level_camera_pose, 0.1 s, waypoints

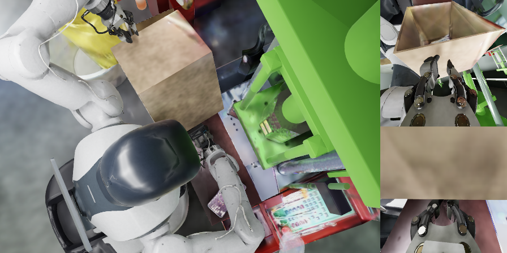R 4 1537 258, -53 26 81, 84 0 55, 0. L -186 1174 487, 53 79 -32, 77 -28 57, 16. Camera 1691, 0 99 15, 100 0 0
R501884315447526581584500555000 L454794372553579468577472557016

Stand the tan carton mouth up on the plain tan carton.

R501884314447527580584500555000 L450795376553579469577471557022
